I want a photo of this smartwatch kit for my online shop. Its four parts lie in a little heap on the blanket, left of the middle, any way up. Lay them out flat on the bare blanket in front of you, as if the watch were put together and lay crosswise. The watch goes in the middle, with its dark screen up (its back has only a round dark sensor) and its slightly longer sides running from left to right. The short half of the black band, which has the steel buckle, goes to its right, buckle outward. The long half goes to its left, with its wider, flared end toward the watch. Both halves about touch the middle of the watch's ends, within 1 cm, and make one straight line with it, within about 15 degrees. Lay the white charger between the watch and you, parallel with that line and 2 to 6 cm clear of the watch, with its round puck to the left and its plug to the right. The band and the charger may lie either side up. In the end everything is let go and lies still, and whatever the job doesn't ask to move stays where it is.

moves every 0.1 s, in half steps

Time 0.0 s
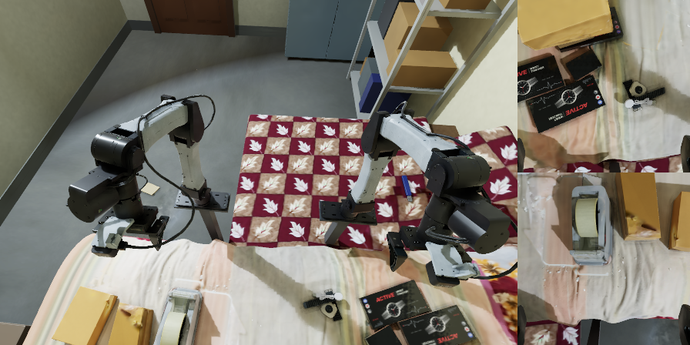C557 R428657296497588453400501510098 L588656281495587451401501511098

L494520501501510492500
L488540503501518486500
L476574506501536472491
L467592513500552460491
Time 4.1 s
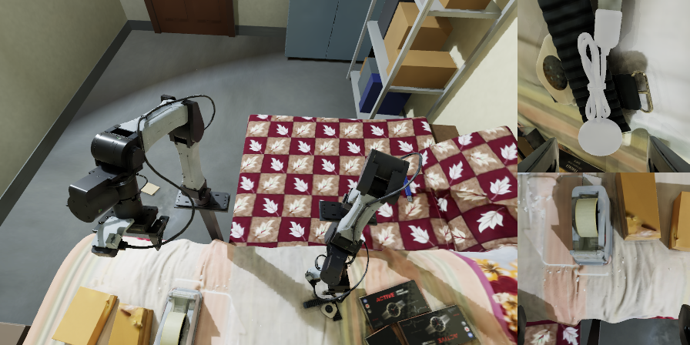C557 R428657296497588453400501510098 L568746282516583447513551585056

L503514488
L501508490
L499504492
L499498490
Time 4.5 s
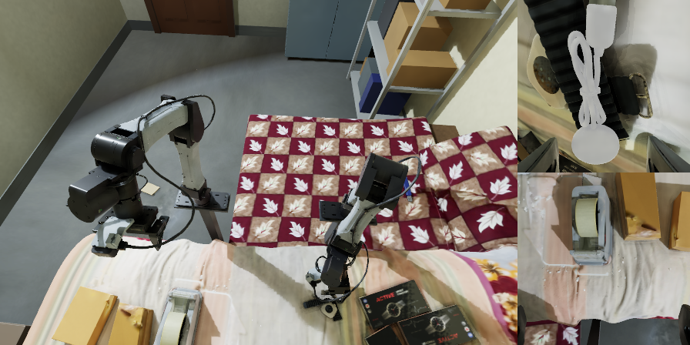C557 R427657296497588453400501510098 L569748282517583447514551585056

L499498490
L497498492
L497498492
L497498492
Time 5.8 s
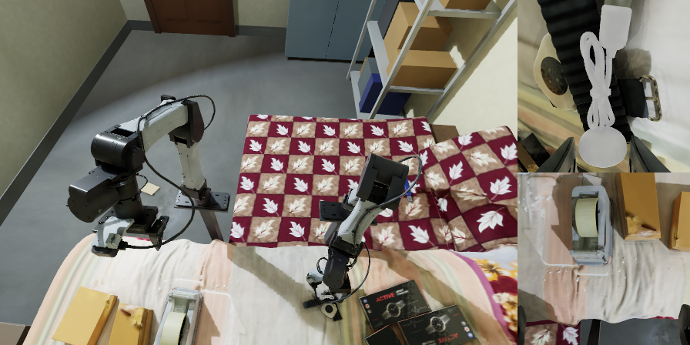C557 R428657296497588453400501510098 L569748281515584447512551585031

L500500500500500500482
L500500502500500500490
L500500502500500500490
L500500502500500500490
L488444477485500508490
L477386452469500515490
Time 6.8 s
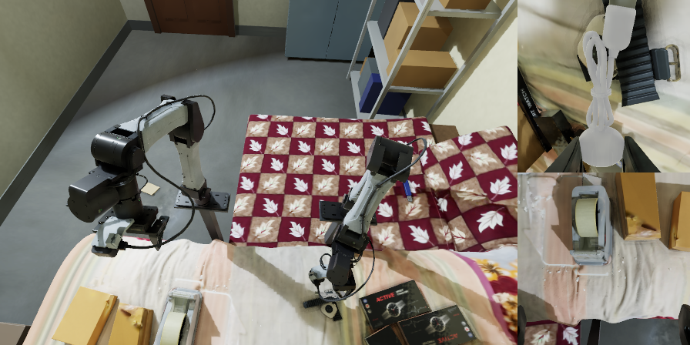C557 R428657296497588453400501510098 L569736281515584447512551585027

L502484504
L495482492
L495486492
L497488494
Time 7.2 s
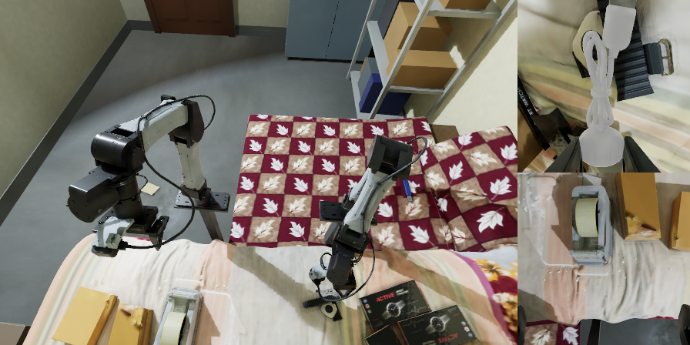C557 R427657296497588453400501510098 L569735281515584448512550586027

L497488494
L497488494
L497490494
L498494498
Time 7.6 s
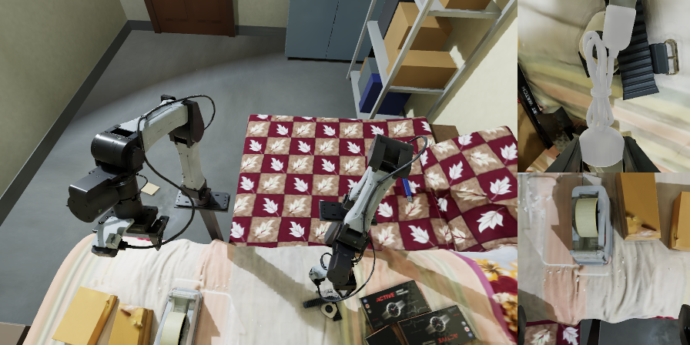C557 R427657296497588453400501510098 L569734281515584447512551585027

hold
hold
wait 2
L480504502508504501490
L462508504516506502490
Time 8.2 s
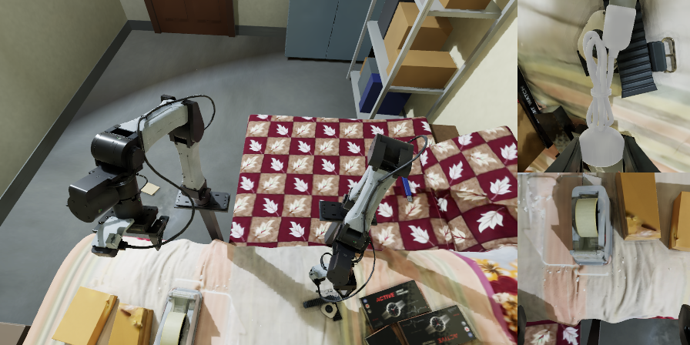C557 R427657296497588453400501510098 L568733281515585449513549586027

L424516505531512507490
L393528512543516510490
L369534515552520515490
L359536516556520521490
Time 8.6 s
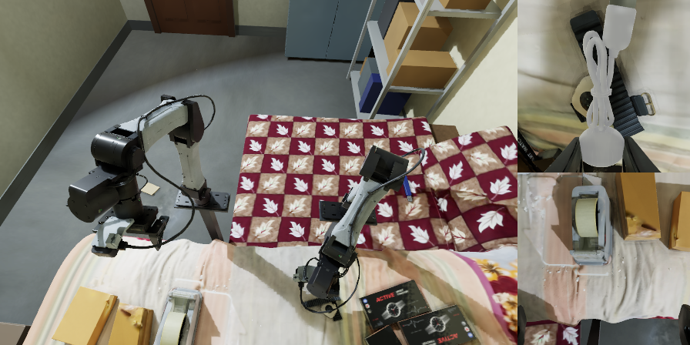C557 R427657296497588453400501510098 L552735281509595470521528594027

L355538520559520525490
L352540526561522526490
L386558527546518522490
L420578526532512517490
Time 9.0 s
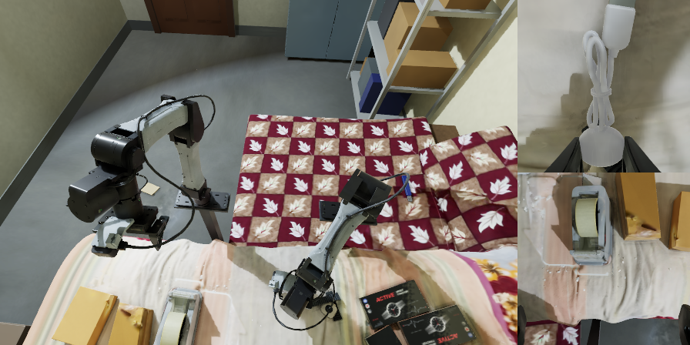C557 R427657296497588453400501510098 L532741281497600494529507596027

L463578530523506508490
L480570524515504505490
L488556517508504503490
L492554519508504501490
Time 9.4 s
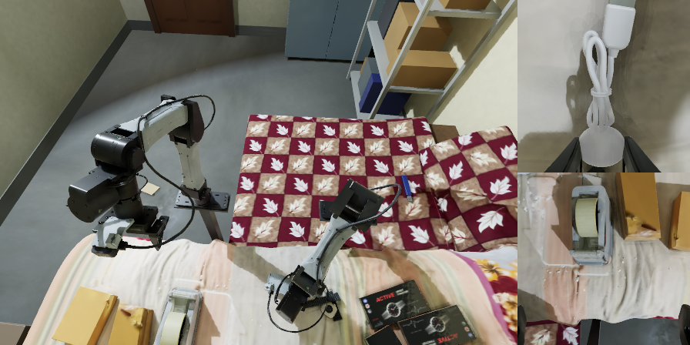C557 R427657296497588453400501510098 L529748281494600498529504595027

L500546526510504499490
L503538528510504497490
L502528526510504497490
L503528528510504497490
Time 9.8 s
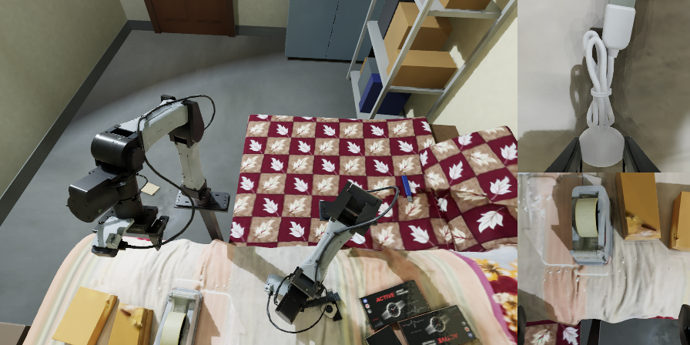C557 R427657296497588453400501510098 L528750281493600498529504595027

L503528528510504497490
L503528528510504497490
L504524524508502497490
L506516518506502499490
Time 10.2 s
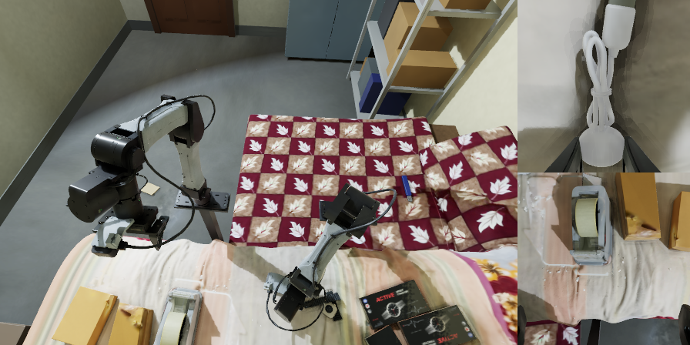C557 R427657296497588453400501510098 L529753284494600501531501595027

L505508510
L502504504
hold
hold
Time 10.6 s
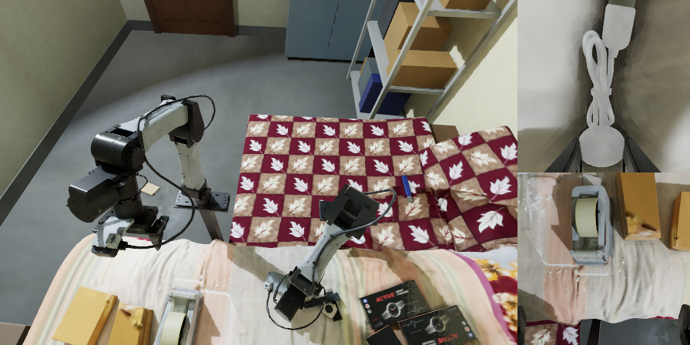C557 R427657296497588453400501510098 L529754285494600502531500595027

hold
hold
L502500500500500500522
L502500500500498498522
L502500500500498498514
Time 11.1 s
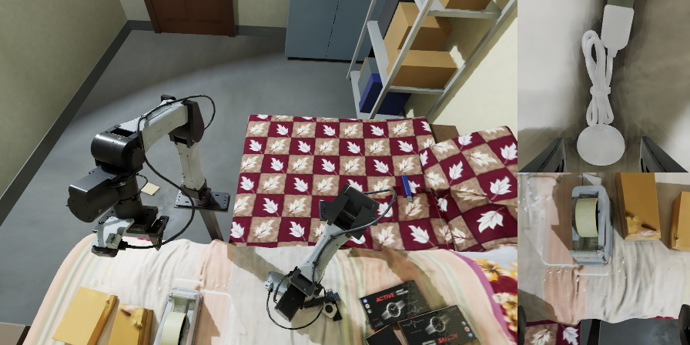C557 R427657296497588453400501510098 L529754285494600502531500595047

hold
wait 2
L497444494490500505500
L493390489483500512500
L516386498476490504500
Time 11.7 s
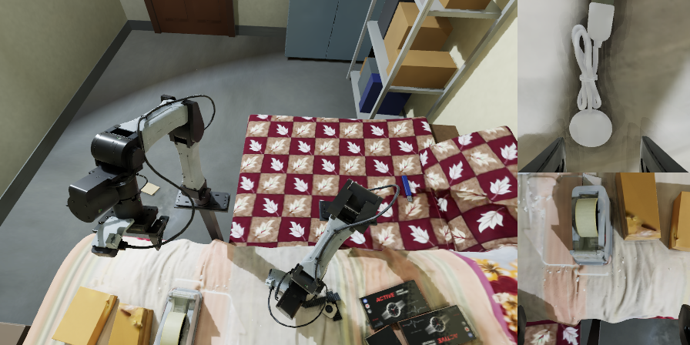C557 R427657296497588453400501510098 L530747285493600500531502595047

L535404505472480497500
L565454510462458482500
L579484503451440473500
L581480486437432476495
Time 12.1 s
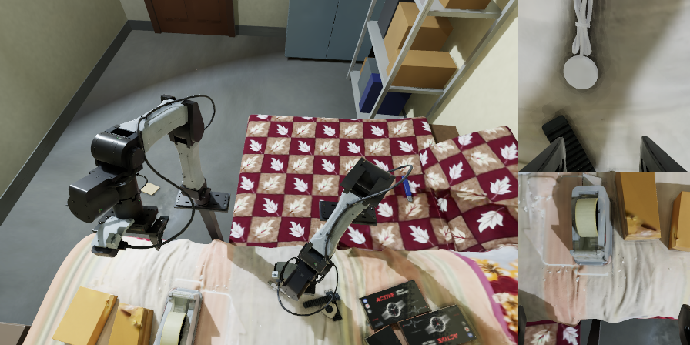C557 R427657296497588453400501510098 L538742289502599483516516597047

L582466474428428481495
L570458473435438488500
L558456476443450493500
L536462478459466496500
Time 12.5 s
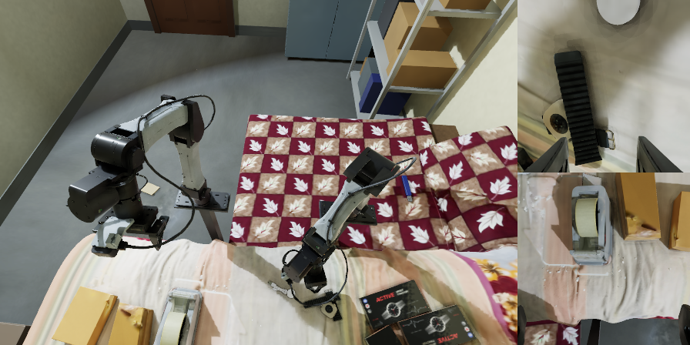C557 R427657296497588453400501510098 L548740288516590460493541591043

L520466480472480499500
L508472481480488500500
L503474486484492502500
L501476488486494501500
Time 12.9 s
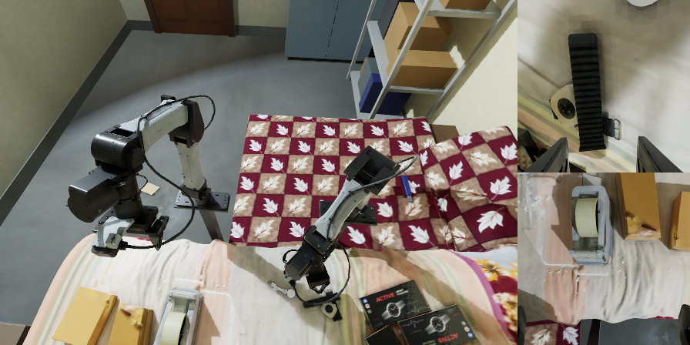C557 R427657296497588453400501510098 L549739287520588456489546588043

L499476488488496503500
L499482490490498503500
L499490494
L502496498
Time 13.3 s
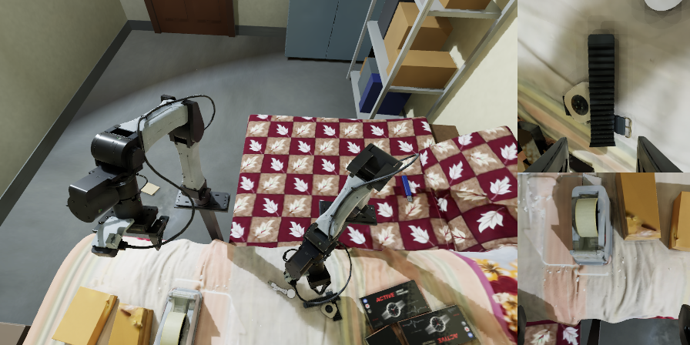C557 R427657296497588453400501510098 L549736286519586452487550585043

hold
hold
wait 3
L495508488516498502500
L490514475531496505500
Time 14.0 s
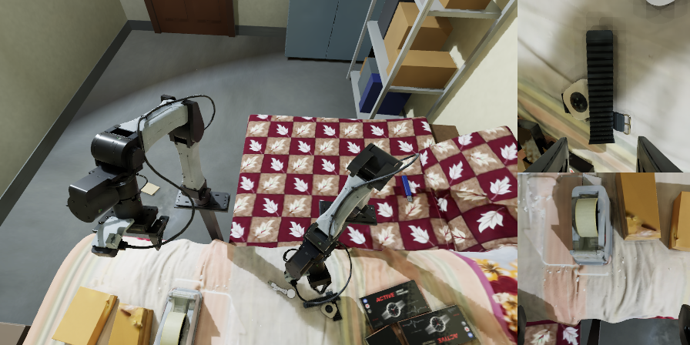C557 R427657296497588453400501510098 L550736286521587455486548587043

L482526460541496508506
L477542454543496512506
L483556469533500511500
L488560483521504510500
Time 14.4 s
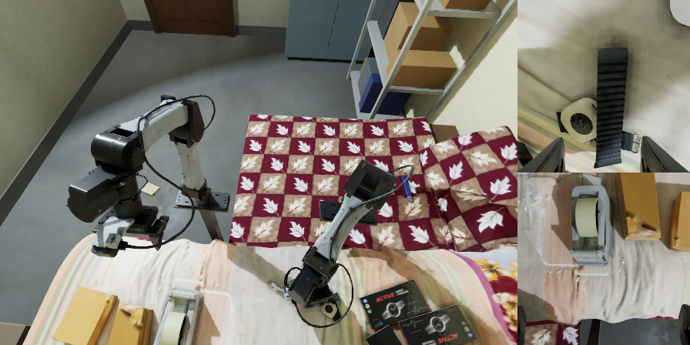C557 R427657296497588453400501510098 L549741279520593470481533592048

L493550493515506507500
L497544492511504505500
L501540494508502503500
L503538494508502501500
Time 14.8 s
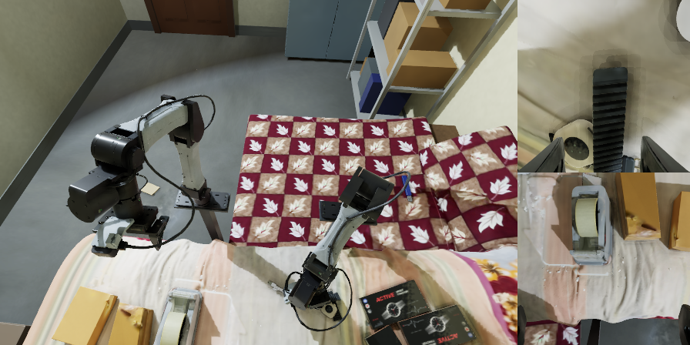C557 R427657296497588453400501510098 L548746277518594471481532593048

L506534499510502501500
L506534501510502501500
L504534500508502501500
L506536499508502501500
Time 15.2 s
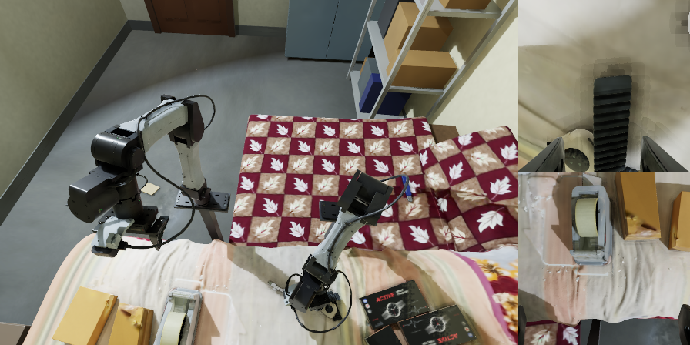C557 R427657296497588453400501510098 L548748276517594471482532593048

L508538503510502499500
L509532505510502499500
L507528507510502499500
L507522505508500501500
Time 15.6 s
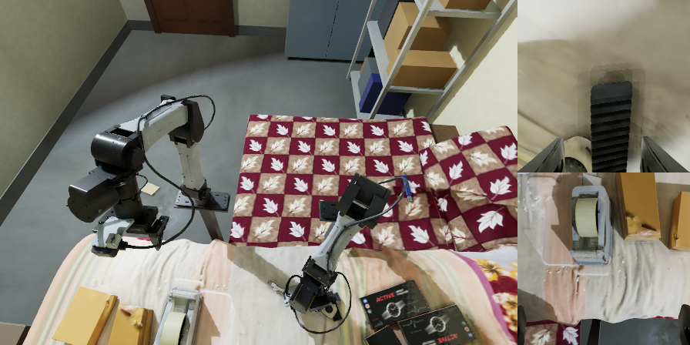C557 R427657296497588453400501510098 L548750276518594471482532593048

L507522505508500501500
L507522505508500501500
L507522507510500501500
L505518508508502501500
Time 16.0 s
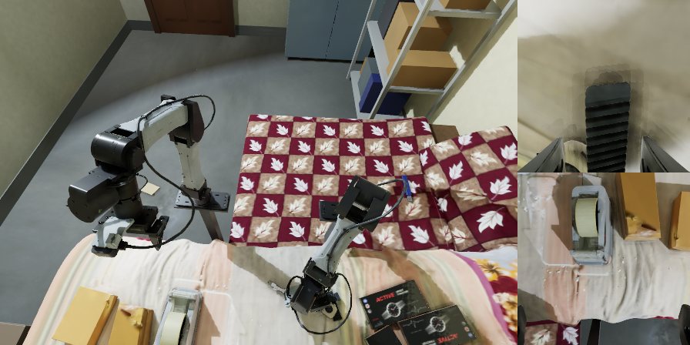C557 R427657296497588453400501510098 L549752276518595474482530594048

L500508504
L498504502
L498504502
L500504502
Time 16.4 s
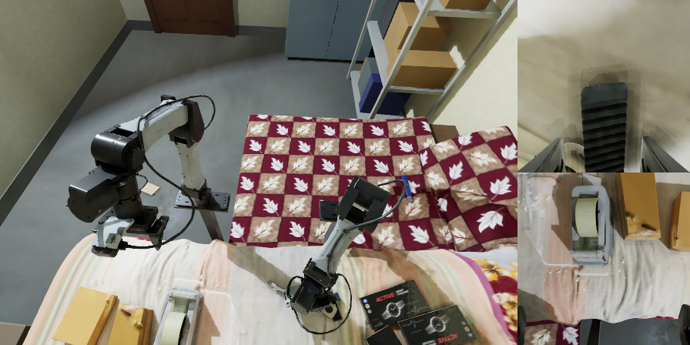C557 R427657296497588453400501510098 L549752277518595474483529594048

L498504502
L500504502
L500504502
L500504502
L500504502
L500504502
L500504502
L500504502502498502463
L500504502502498502463
L500504502502498500482
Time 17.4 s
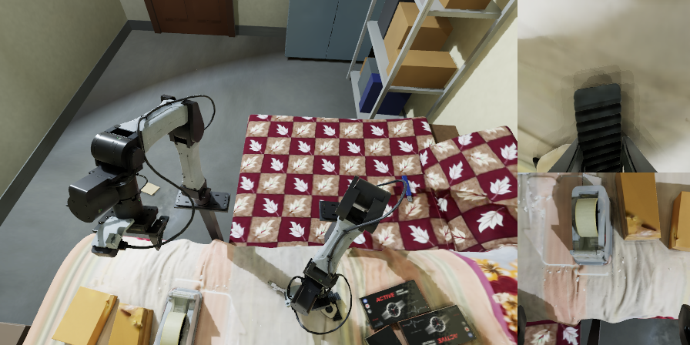C557 R427657296497588453400501510098 L549752277517595475483528594025

L500502500500498500488
L500502500500498500488
L500502500500498500488
L489458485492500505490
L477416468483500512490
L484410475487498509490
L488410481490498505490
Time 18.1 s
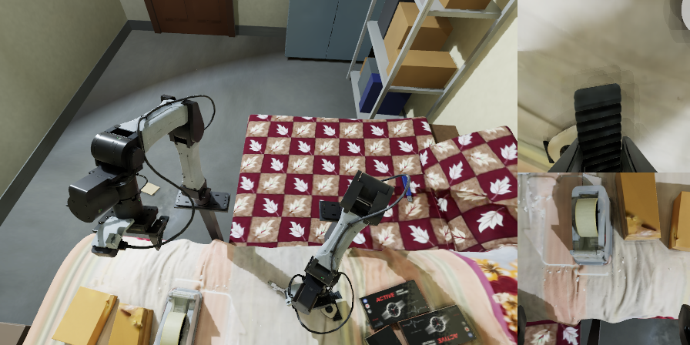C557 R427657296497588453400501510098 L549746277516595475483528594025

L495434490496498500490
L500452496498500500490
L493460487494500503490
L488460481490500505490
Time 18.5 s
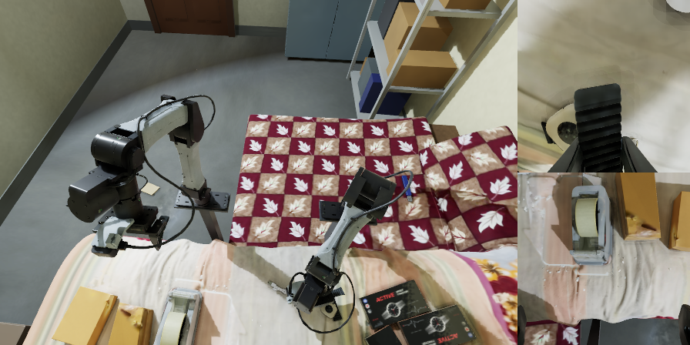C557 R427657296497588453400501510098 L551744279519596480483524596025

L486462477488500505490
L488464479488500505490
L488464479488500505490
L488464479488500505490
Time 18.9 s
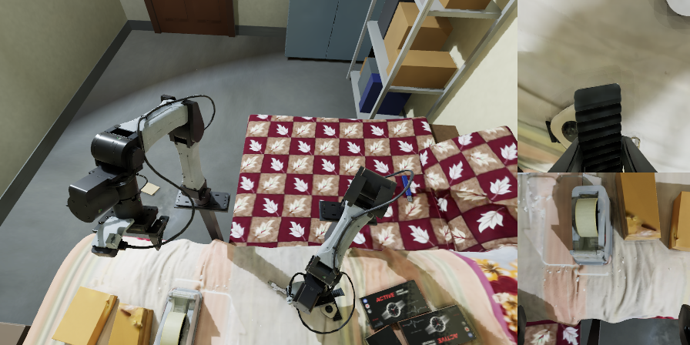C557 R427657296497588453400501510098 L550742278518596478483525595025

L490468481490500505490
L495482488494500503490
L500494496
hold
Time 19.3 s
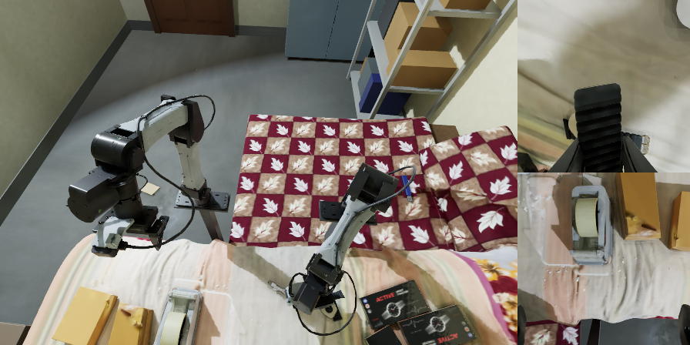C557 R427657296497588453400501510098 L549739276516595475482528594025

hold
L500502498498486504490
L497502494499472508490
L493504489498444516490
L490506483496422522490
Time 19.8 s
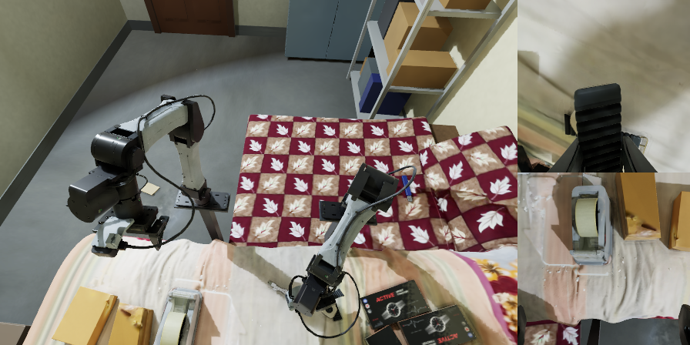C557 R427657296497588453400501510098 L548737275516596475467529590025

L488516483497402526490
L491526487501392528490
L491530491503386528490
L489528489503384528490
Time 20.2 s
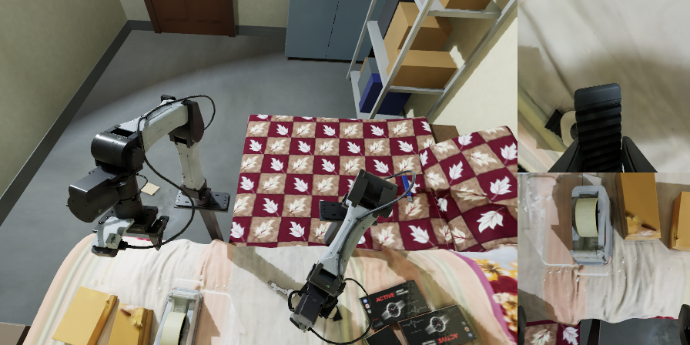C557 R427657296497588453400501510098 L546737271513597480424523561025

L487526487502382526490
L487526487504382526490
L487528489504382524490
L487530489506380522490
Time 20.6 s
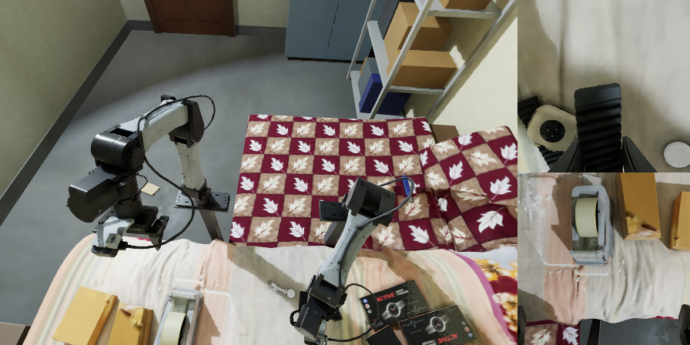C557 R427657296497588453400501510098 L544738267510599486401511509025

L487530489508380519490
L489530489510380517490
L489530489509380515490
L489530489509380513490
